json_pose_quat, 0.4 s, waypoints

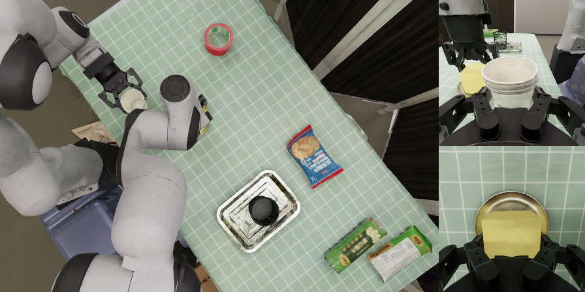R 407 192 51, -1 0 -100, -100 -6 1, 76. L 284 305 109, 14 -93 -34, -99 -15 0, 62. Camera 391 -19 1036, 5 7 -100, 84 -54 0
{"right": {"position": [0.407, 0.192, 0.051], "rotation": [0.003, 0.729, -0.685, -0.002], "gripper": 0.076}, "left": {"position": [0.284, 0.305, 0.109], "rotation": [0.374, 0.620, -0.536, 0.435], "gripper": 0.062}}

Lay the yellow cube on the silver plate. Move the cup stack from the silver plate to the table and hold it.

{"right": {"position": [0.407, 0.192, 0.061], "rotation": [0.003, 0.729, -0.684, -0.001], "gripper": 0.085}, "left": {"gripper": 0.061}}
